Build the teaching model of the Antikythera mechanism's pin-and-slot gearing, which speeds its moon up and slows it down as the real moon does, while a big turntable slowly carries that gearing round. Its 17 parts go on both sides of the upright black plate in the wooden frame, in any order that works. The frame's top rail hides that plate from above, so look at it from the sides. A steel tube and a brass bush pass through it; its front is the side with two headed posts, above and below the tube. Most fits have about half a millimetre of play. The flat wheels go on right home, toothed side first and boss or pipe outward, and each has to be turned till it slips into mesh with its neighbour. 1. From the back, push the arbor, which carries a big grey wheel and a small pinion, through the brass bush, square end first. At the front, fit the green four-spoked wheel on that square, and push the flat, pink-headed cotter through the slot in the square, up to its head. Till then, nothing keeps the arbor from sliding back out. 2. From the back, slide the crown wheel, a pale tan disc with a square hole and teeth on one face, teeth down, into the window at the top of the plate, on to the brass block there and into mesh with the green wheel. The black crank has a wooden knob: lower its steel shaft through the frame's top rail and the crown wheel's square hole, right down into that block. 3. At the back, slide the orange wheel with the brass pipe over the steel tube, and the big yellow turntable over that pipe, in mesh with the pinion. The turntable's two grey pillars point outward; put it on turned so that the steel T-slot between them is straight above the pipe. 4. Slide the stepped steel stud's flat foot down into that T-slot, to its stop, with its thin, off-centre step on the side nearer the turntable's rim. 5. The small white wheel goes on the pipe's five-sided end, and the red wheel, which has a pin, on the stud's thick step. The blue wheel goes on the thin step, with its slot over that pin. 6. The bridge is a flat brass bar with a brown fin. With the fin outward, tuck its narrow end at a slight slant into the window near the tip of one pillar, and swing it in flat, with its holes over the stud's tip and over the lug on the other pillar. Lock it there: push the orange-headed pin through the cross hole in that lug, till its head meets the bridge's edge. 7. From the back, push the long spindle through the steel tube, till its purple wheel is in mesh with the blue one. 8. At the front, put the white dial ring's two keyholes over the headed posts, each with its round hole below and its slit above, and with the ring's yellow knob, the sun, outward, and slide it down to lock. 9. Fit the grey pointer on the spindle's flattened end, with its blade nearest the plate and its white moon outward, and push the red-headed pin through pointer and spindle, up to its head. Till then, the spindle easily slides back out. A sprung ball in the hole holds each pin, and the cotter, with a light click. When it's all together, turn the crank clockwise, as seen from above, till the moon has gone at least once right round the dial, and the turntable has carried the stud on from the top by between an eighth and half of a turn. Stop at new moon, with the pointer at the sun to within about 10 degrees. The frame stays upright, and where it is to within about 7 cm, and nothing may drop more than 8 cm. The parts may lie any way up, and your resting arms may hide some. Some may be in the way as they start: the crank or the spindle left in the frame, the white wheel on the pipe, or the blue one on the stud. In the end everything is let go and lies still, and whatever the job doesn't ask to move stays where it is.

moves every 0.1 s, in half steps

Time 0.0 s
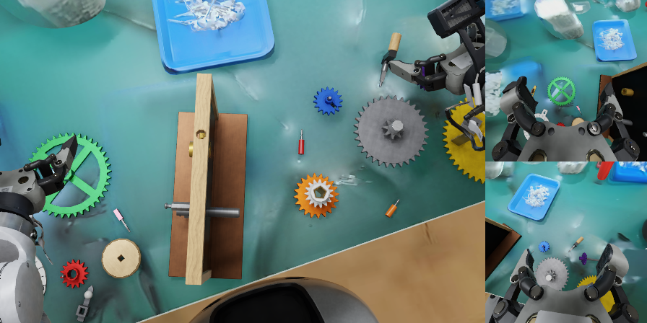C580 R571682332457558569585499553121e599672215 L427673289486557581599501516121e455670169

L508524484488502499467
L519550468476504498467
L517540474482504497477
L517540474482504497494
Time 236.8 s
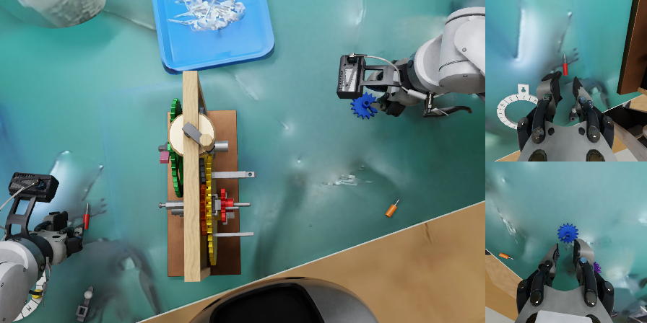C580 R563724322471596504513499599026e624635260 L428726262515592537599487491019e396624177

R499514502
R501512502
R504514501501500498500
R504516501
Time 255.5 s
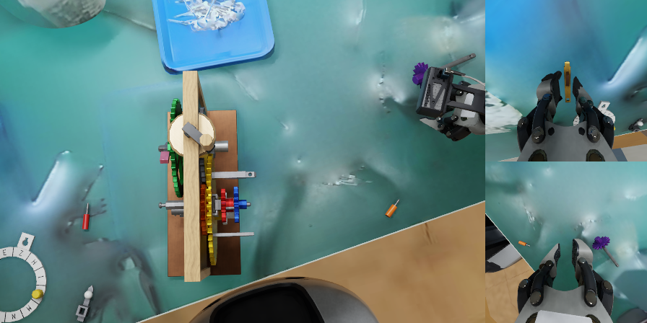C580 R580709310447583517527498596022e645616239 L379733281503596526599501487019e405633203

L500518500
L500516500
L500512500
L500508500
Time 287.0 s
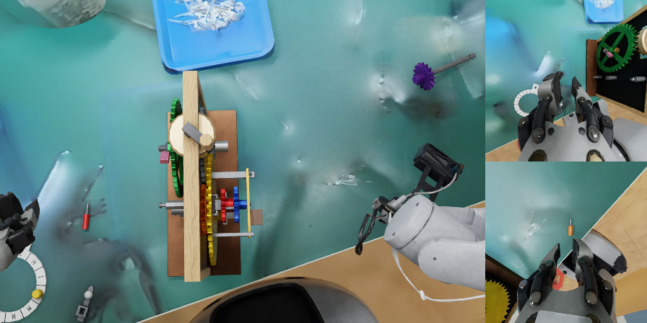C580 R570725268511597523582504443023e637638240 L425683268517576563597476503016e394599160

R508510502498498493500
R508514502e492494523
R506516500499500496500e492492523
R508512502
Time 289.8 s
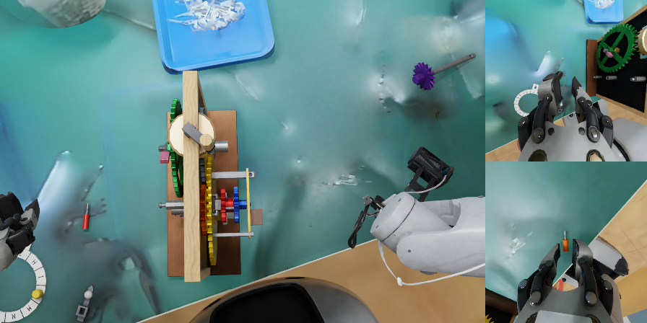C580 R573738269518596521579499439023e630637251 L425683268517576563597476503016e394599160

hold
hold
hold
R500502500500502500477
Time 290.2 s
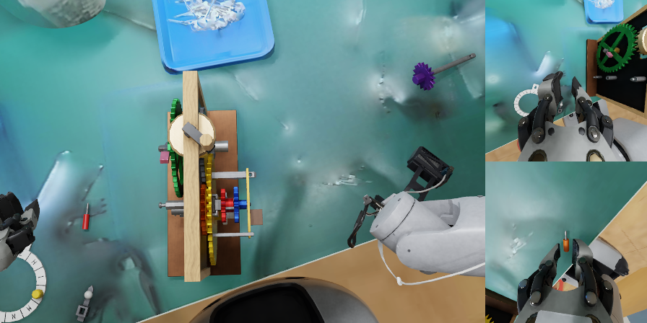C580 R573738269517596521579499439017e630637252 L425683268517576563597476503016e394599160

R500500500500502500477
R500500500500500500488
R500500500500500500491
R500500500500500500491
R500500500500500500491
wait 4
R500474500
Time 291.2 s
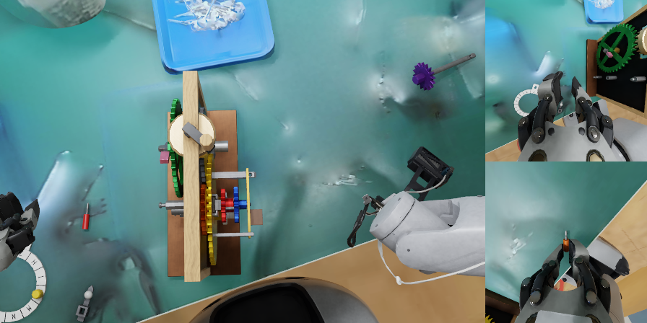C580 R573737269518596521579499438009e631636251 L425683268517576563597476503016e394599160

R498446499
R477432508496508515491
R460430512492516529491
R456438519492520531491
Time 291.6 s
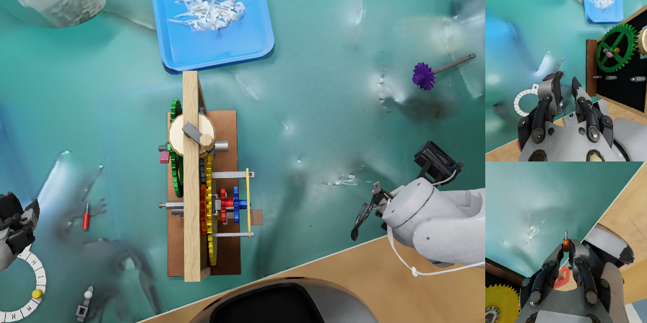C580 R568726269507599514574505433009e635630251 L425683268517576563597476503016e394599160

R454450517490520530491
R452456516489520532491
R452458516491520533491
R454460517491520533491
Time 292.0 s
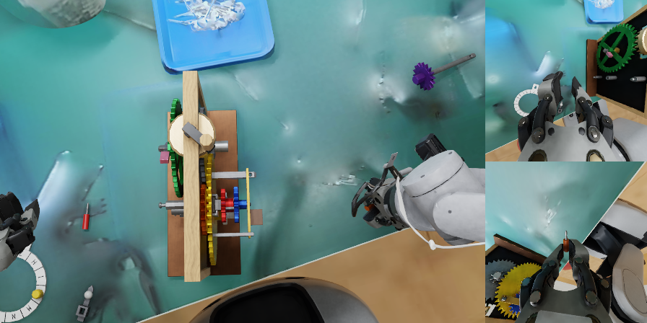C580 R557717271484599506561515422009e638625249 L425683268517576563597476503016e394599160

R453460514489518532491
R455460515490518530491
R455460515490520530491
R455462515490520530491
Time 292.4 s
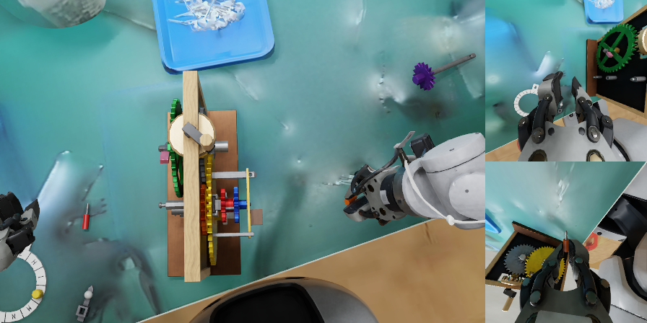C580 R547710272462593501546520413009e640622248 L425683268517576563597476503016e394599160

R455462515490520530491
R455464513487520532491
R456464511487520532491
R458466512488520530491
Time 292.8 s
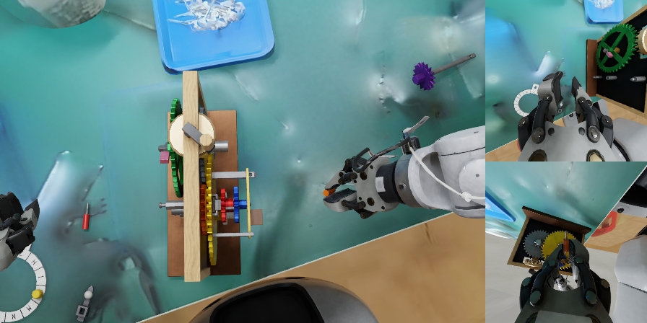C580 R536702275442581501528521406009e641621247 L425683268517576563597476503016e394599160

R456464509488518530491
R456464509487518532491
R454464509487520532491
R454466509488520530491
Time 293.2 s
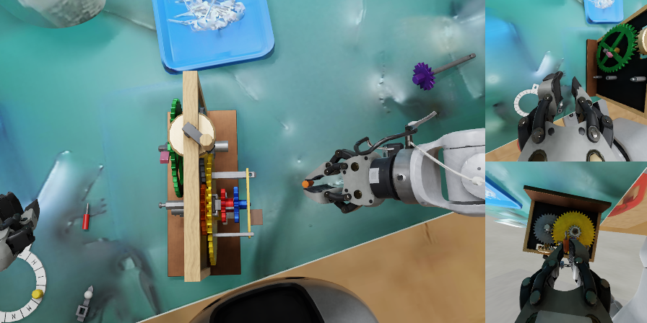C580 R527694277425566504510517402009e641621246 L425683268517576563597476503016e394599160

R453466506487518532491
R453466506487518532491
R453466506487518532491
R451464506487518532491
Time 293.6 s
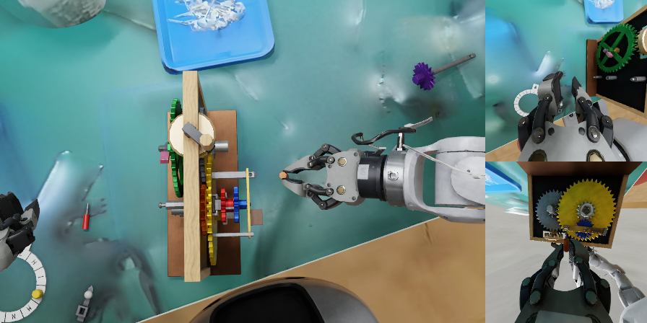C580 R517686279412547510494509401009e639625247 L425683268517576563597476503016e394599160

R451466506486518531491
R455474505488516530491
R462484502490514524491
R471490501491510518491
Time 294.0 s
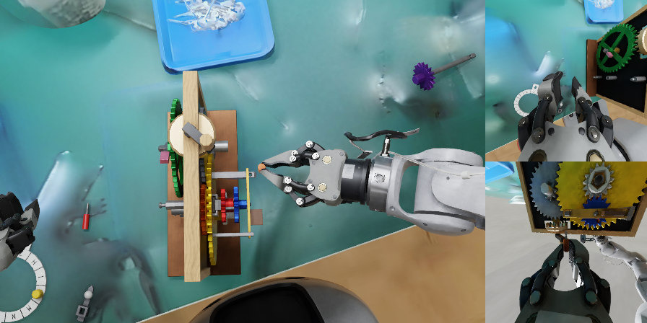C580 R508681280406531517482499402009e637630248 L425683268517576563597476503016e394599160

R480494499495506513491
R490508499497504505491
R494516498
R497518497
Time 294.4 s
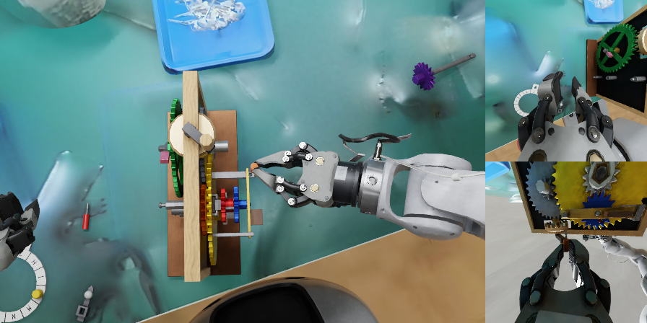C580 R506682281406527519479496402009e635633248 L425683268517576563597476503016e394599160

R497516497499500502491
R497516497
R497516495498500501491
R497514497
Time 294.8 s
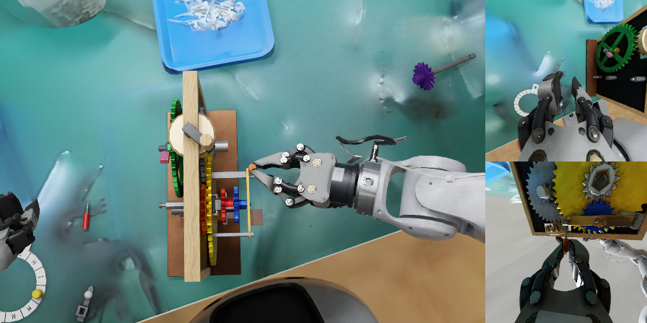C580 R506684281405526519479496402009e634635248 L425683268517576563597476503016e394599160

R499510496
R499504496
R501502496
R501502496
R501502496
hold
R501502496
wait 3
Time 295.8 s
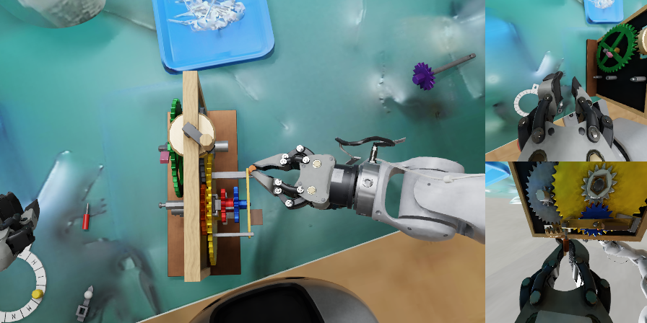C580 R506685280405526519479495402009e634635248 L425683268517576563597476503015e394599160

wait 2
R498500501506502500491
R496498501513502497491
R496498499509502498491
hold
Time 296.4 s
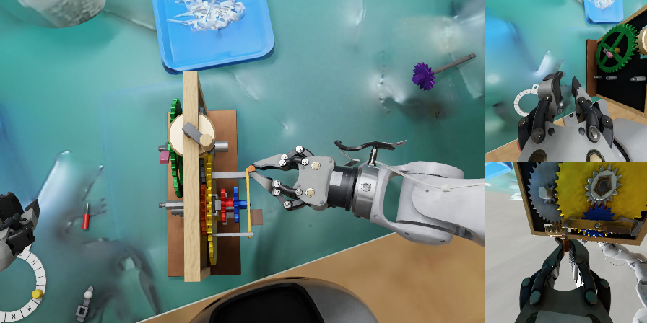C580 R505685280406526521478501402009e634635248 L425683268517576563597476503015e394599160

R498504499
R498506501
R499510502
R499510502
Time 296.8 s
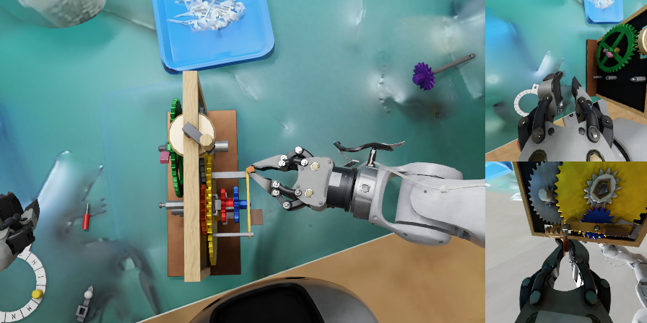C580 R505686280406526522478501402009e633636248 L425683268517576563597476503015e394599160

R500512500
R499510502
R499510502
R500510500
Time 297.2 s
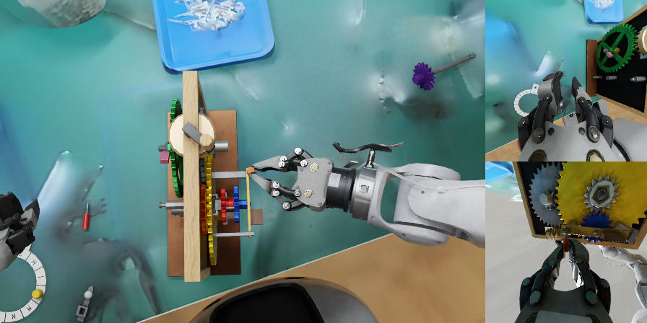C580 R505688280406526522478501402009e633637248 L425683268517576563597476503015e394599160

R500508500
R499504502
hold
hold
R499506502
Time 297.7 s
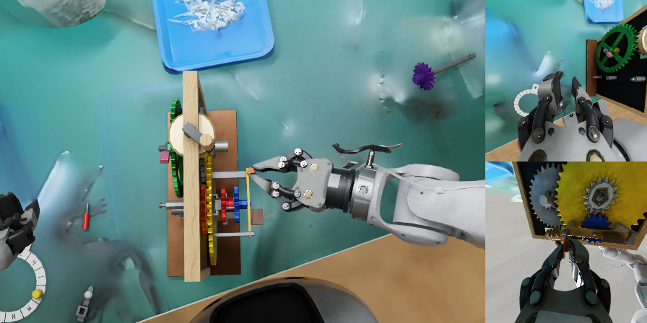C580 R505688280406526522478501402009e633637248 L425683268517576563597476503015e394599160

R499510502
R500512500
R500512500
R500508500
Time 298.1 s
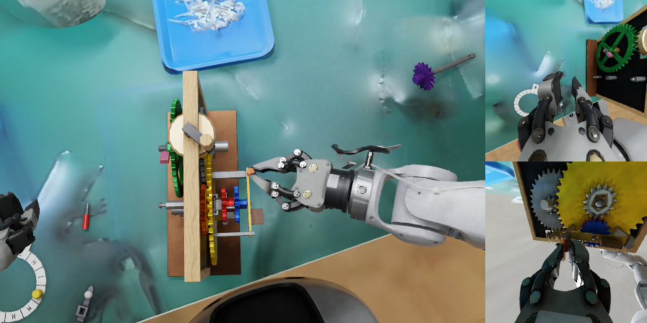C580 R505690280406526522478501402009e632638248 L425683268517576563597476503015e394599160

hold
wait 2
R500502500499498498506
R500504500497498495500
R500502500499500502500
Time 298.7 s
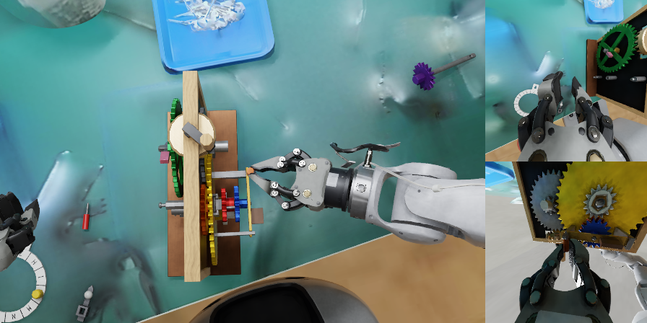C580 R505690280406526521478501402009e632638248 L425683268517576563597476503015e394599160

R502502499502500509500
R502504499501500504500
R500504500499500496500
hold
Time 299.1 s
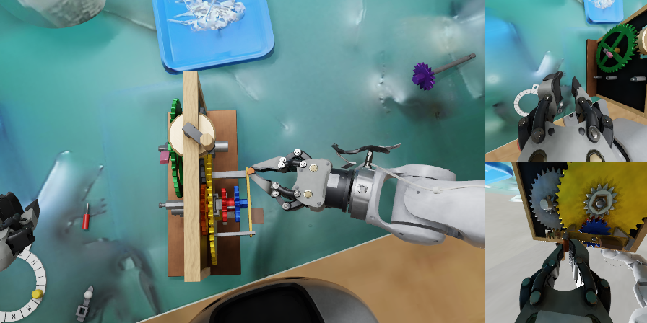C580 R505690280405524521478501402010e632638248 L425683268517576563597476503015e394599160

hold
hold
hold
R500500500499500498514
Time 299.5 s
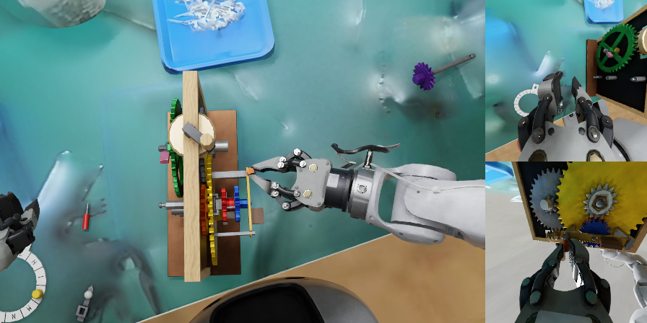C580 R505691280406525521478501402011e632638248 L425683268517576563597476503015e394599160

R500500500500500500510
R499496502502500501506
hold
R525494500
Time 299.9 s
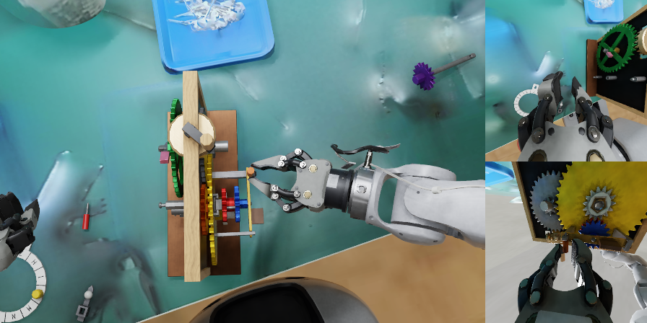C580 R506690280406525521479501402020e633637248 L425683268517576563597476503015e394599160

R549490496
R568504508503508488500
R574514519506514477500
R550508515505510483500
